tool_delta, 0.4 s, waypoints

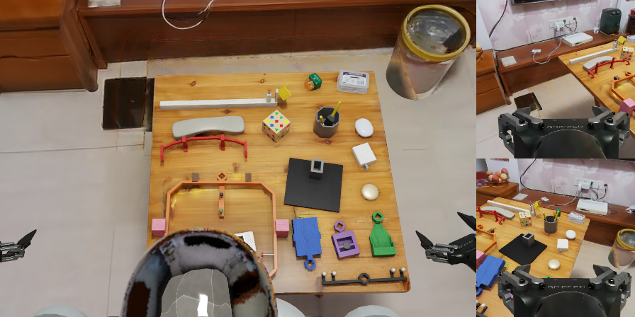R 434 1080 371, -29 57 77, 92 -5 39, 102. L -486 1082 374, 32 56 76, 92 2 -39, 102. Camera 1318, 0 90 44, 100 0 0

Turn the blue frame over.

R492469521498488504484
